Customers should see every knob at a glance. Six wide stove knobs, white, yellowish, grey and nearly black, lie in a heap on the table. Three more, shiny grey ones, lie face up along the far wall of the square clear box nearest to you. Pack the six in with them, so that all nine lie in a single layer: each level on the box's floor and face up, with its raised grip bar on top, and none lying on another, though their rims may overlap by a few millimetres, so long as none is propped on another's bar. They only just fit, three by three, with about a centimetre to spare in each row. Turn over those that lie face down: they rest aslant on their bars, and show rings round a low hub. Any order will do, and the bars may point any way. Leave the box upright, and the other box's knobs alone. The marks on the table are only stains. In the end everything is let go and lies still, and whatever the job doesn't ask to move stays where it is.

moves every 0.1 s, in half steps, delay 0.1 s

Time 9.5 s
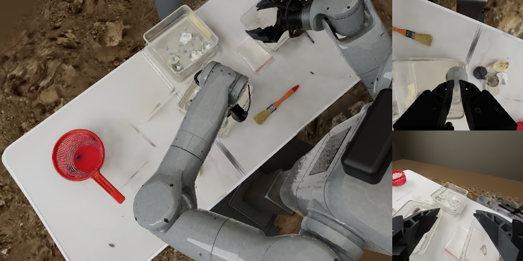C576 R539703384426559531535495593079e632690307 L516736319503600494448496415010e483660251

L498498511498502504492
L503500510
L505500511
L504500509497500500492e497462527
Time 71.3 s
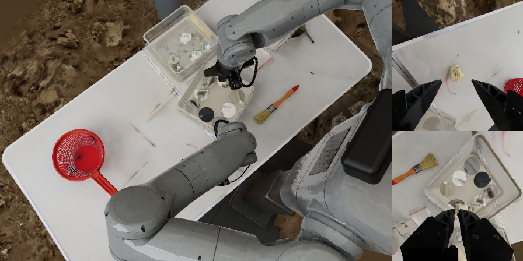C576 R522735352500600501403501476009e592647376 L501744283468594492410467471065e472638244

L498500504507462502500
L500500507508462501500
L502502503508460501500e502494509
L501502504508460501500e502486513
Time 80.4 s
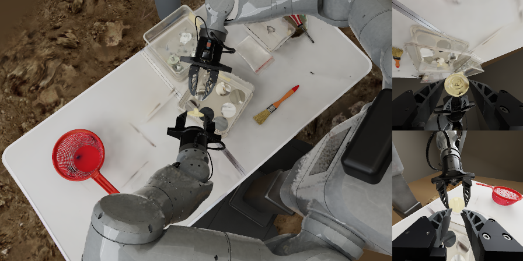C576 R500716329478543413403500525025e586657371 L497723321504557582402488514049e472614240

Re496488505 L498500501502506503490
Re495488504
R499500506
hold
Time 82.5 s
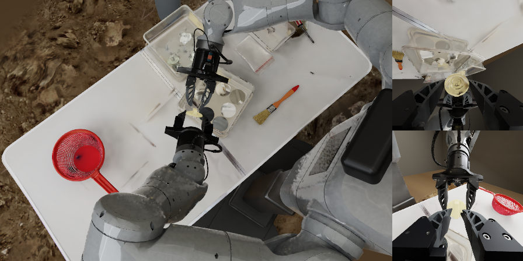C576 R497719322478542412403485518025e583659370 L497723321507556583403485518049e472614241

R501506484500496507500
R499504486499496506500
R502502489500498503475
R501502494500498500475
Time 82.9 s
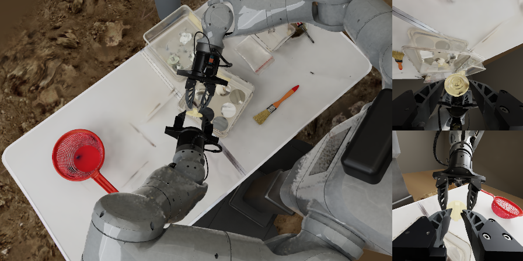C576 R497720320477541412403480516019e583660370 L497723321507556583403485518049e472614241

R502502496500498500487
R502502496500500500492
R502500496500500500492
R500500497499500498492
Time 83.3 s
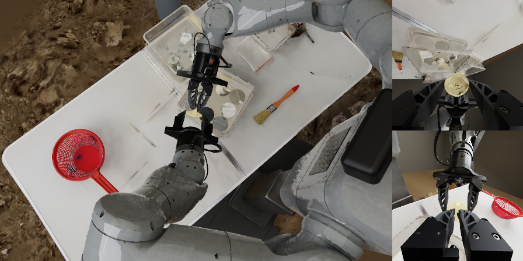C576 R497720320477541412403480516009e583660370 L497723321507556583403485518049e472614241

hold
hold
hold
hold
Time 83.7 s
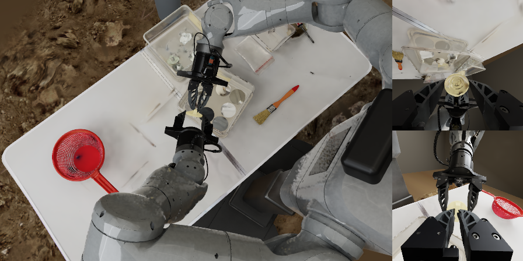C576 R497720320478541412403481516009e583660369 L497723321507556583403485518049e472614241

L500498500500500500515
L500498500500500500515
L500500500500500500512
hold
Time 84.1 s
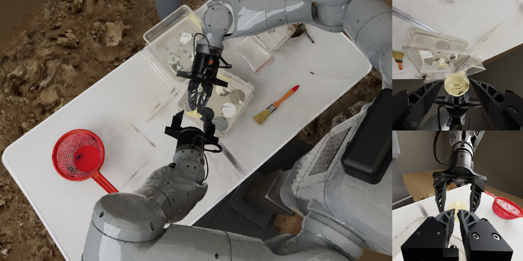C576 R497720319478541411403481515009e583660369 L497723321507556583403485518062e472614240

hold
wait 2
R504498509503500500492 L498488487
R506496518 L497476475
R510500527510498500492 L494464458500500500512
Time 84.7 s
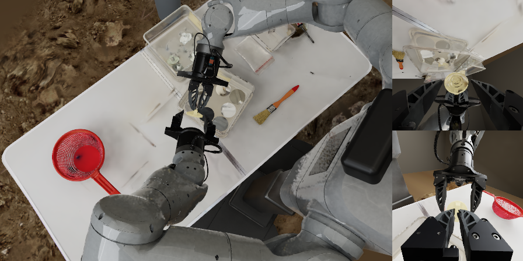C576 R498720320478541412403481515009e583660370 L497721320507556583403485518063e472612239

R514504532514496499492 L495454446500500500512
R518504531517496500492 L493452443498500501507
R520512527522496499492 L494452445498500501506
R521518525523494498492 L491450444500498500505
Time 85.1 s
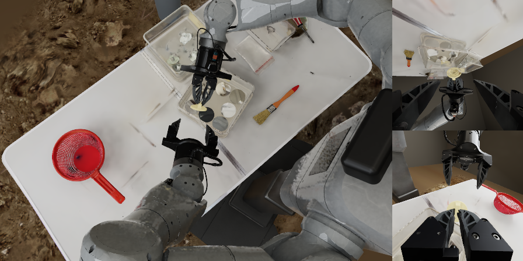C576 R501722326480550416403480511009e585657372 L496712310508556582403485519075e474603230

R523520521523494498492 L494450445
R525524524529494499492 L493460453
R527528527535492497492 L494468462
R526524525535492497492 L495482479
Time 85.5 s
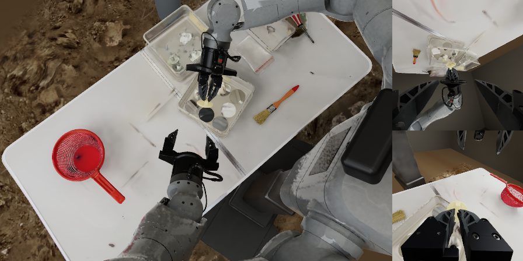C576 R506727331485567427402481503009e588654374 L496704300507556583403486518078e478594221

R524520522535492497492 L497494492
R514510512522496499492
R509508508522494499492
R513514515528494497492
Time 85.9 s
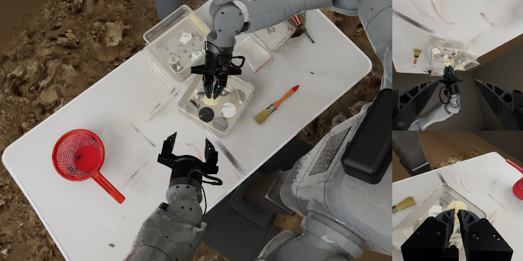C576 R510732335490581442401484495009e590651375 L495702299507556583403485518078e479591219

R509506508520494500492
R509506508520494500492
R508508511523494498492
R508504507520494497492e499504498
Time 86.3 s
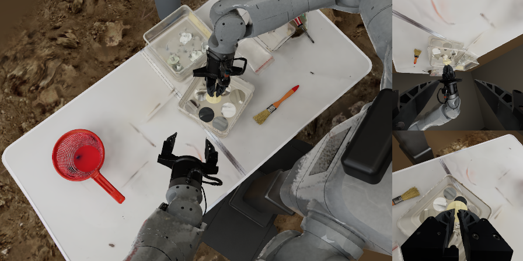C576 R513734337493590458402487488009e590649375 L495702299507556583403485518078e479591218

R505504506523494498492e496506498
R506506501524494499492
R505504496522494499492
R504502502528492497492
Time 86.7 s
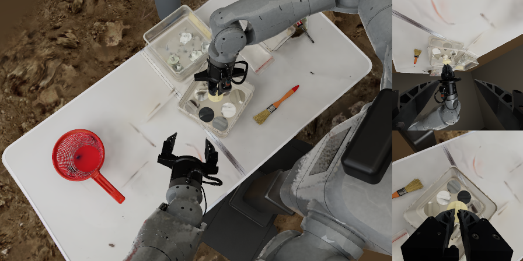C576 R514736339496596472402491484009e589650375 L495702299507556583403485518078e479591218

R502502503534490495492
R500500497535490497492
R499500498535490497492
R499498496519492499492
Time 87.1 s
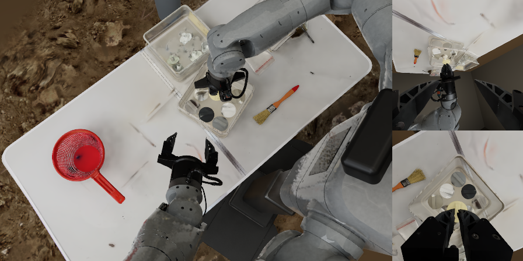C576 R515737340499600495402498478009e584649375 L495702299507556583403485518078e479591218

R498498494504496499492
hold
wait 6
R498510501
R498520501
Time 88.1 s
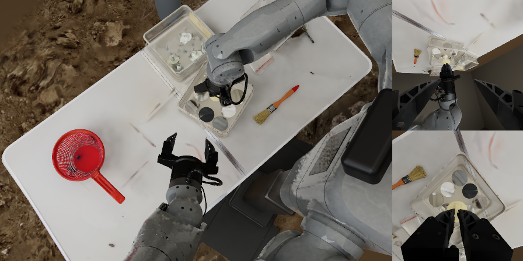C576 R514736340500600500403500476009e581649374 L495702299507556583403485518078e479591218

R500542497
R502554496
R505548496
R503540498
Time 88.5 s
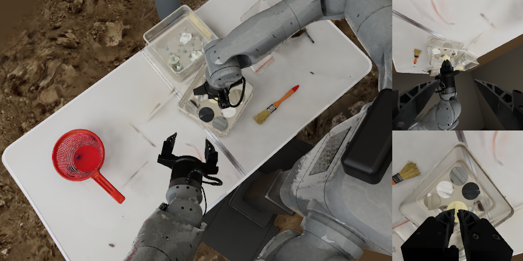C576 R514744340500600501403500476009e580652373 L495702299507556583403485518078e479591218

R502534496
R504532495
R503526498
R503522498
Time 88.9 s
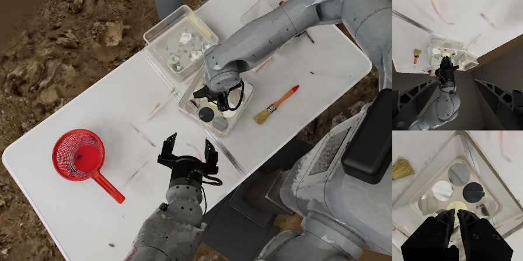C576 R514750340500600501403500476009e579654371 L495702299507556583403485518078e479591218

R502516499
R502514496
R500514497
R502514496
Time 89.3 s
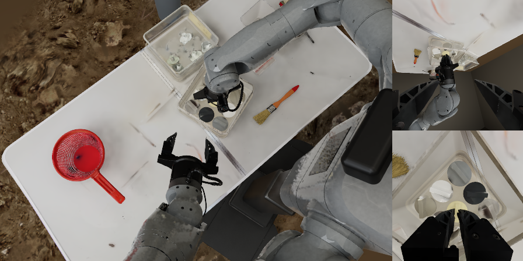C576 R514753340500600501403500476009e578656371 L495702299507556583403485518078e479591218

R502514499
R502510499
R503506498500500500514
R502504496500500500509
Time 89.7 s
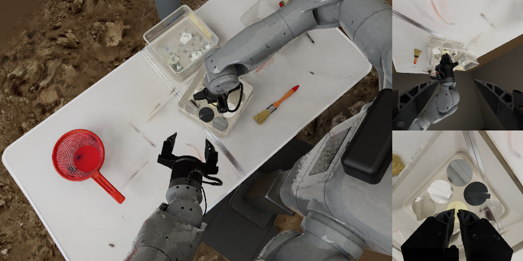C576 R514754340500600501403500476009e578656370 L495702299507556583403485518078e479591218

R502504496500500500506
R500502497
hold
hold
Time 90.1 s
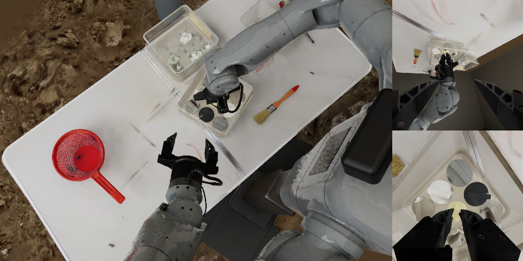C576 R514755340500600501403500476017e578656370 L495702299507556583403485518078e479591218

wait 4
R500486500
R500472500
R498438504500500500511
R499414508501500502511
R506404525501500504537
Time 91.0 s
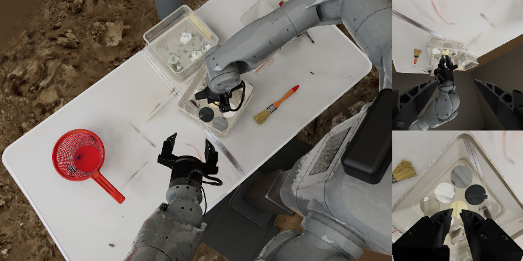C576 R515745339501600501403501475027e581652372 L495702299507556583403485518078e479591218

R518408539500500503532
R526416553501502502538
R530424558501502502522
R524444547501500502513
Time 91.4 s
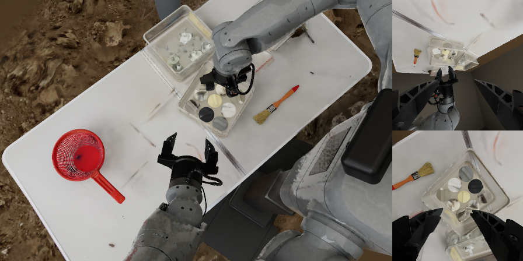C576 R521729348501600500403501475075e589645377 L495702299507556583403485518078e479591218

R515462534
R508480514
R502492506e502484503
R498496501e497488502
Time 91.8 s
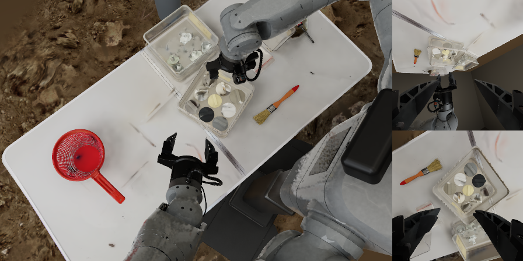C576 R523725352500600500403500475078e594641378 L495702299507556583403485518078e479591218

R498496504
R498496501
hold
hold
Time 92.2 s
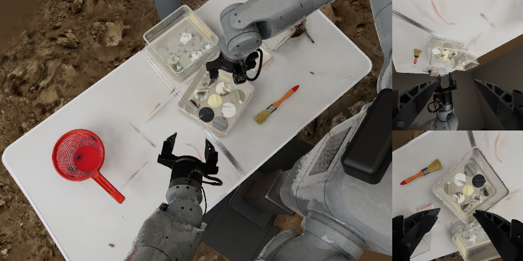C576 R523724352500600500403500475078e594640378 L495702299507556583403485518078e479591218

hold
hold
hold
hold
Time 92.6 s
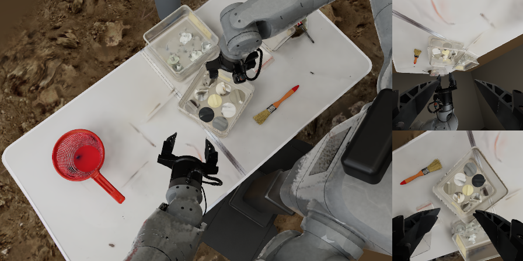C576 R523724352500600501403500475078e594640378 L495702299507556583403485518078e479591218

hold
hold
hold
hold
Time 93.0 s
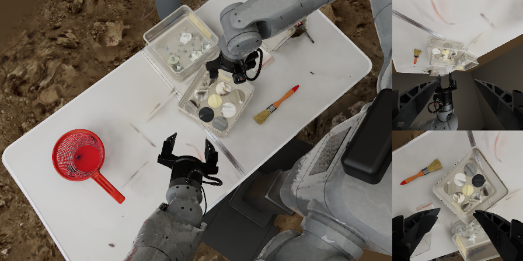C576 R523724352500600501403500475078e594640378 L495702299507556583403485518078e479591218

hold
hold
hold
hold
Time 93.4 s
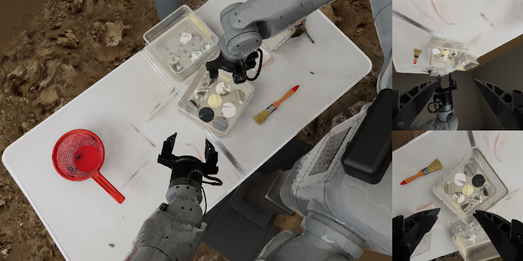C576 R523724352500600501403500475078e594640378 L495702299507556583403485518078e479591218

done
